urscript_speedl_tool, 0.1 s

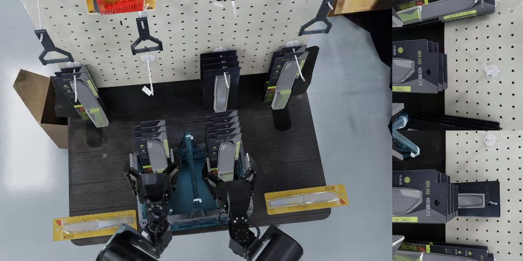R 75 1137 359, -12 14 98, 99 0 12, 90. L -107 1120 363, -12 25 96, 99 0 13, 91. Camera 1412, 0 94 35, 100 0 0

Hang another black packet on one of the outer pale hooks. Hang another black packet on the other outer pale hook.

speedl(in_tool([0.004, -0.002, 0.001, -0.01, -0.01, 0.02]), a=5) # right
rq_move(37) # right
speedl(in_tool([0.002, -0.008, 0.002, 0.00, 0.00, 0.00]), a=5) # left
rq_move(38) # left
